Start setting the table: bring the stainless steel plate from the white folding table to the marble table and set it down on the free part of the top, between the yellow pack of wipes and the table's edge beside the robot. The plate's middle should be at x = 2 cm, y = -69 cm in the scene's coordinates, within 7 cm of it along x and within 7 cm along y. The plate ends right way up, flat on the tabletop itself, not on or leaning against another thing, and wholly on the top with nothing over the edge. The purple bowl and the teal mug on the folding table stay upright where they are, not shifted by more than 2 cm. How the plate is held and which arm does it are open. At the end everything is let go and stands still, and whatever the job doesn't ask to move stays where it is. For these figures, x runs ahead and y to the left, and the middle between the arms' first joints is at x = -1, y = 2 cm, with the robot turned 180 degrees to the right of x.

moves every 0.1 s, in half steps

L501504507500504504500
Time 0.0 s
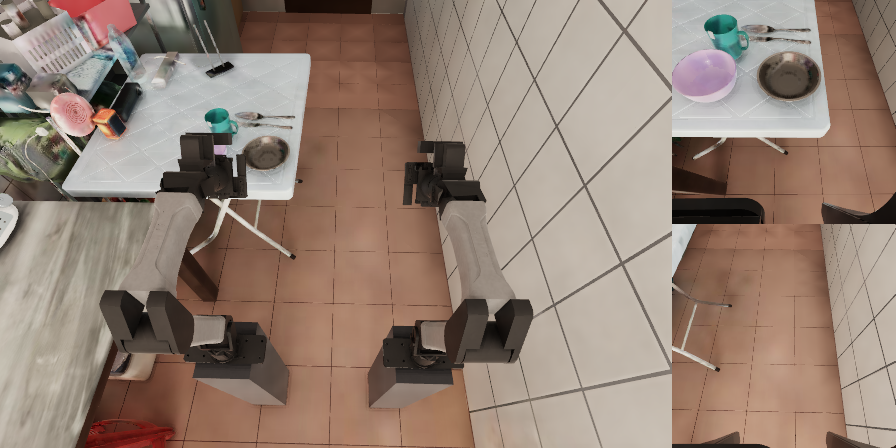C558 R555675381500570572600501499074 L431672386502568574600499499074

L501506513501510509500
L503518531497522523495
L505532545495534535495
L509550568492548551492
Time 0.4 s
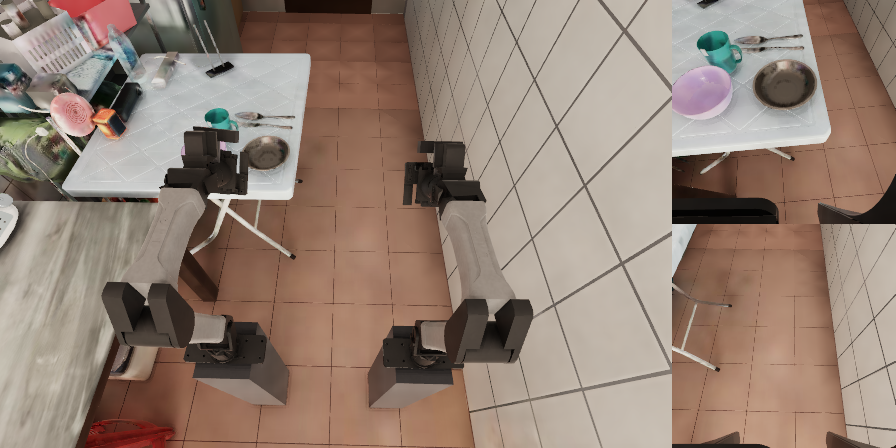C558 R555675381500570572600501499074 L432673392503566575599509488067

L507564578492558563500
L505570584492564572492
L503568583493568575500
L501568584493570577491
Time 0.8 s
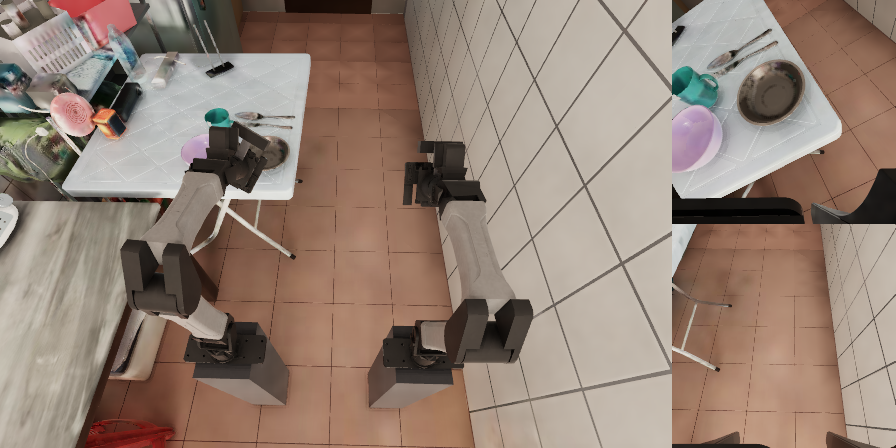C558 R555675381500570572600501499074 L434682405506568573583537458056

L501570584494572579500
L501572584494574579491
L502578581493574581500
L503580579494572579500
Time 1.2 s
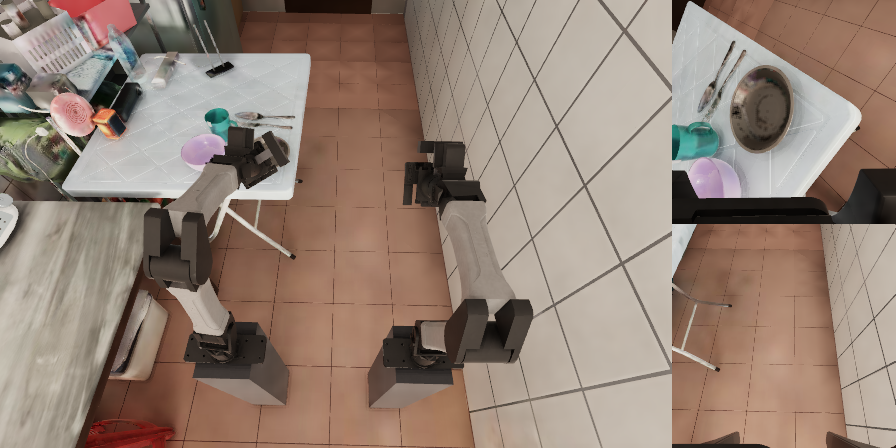C558 R555675381500570572600501499074 L435692419506571570545561435045

L504584577492572579500
L503586572493560566500
L502586570494548553500
L502572553492532536500
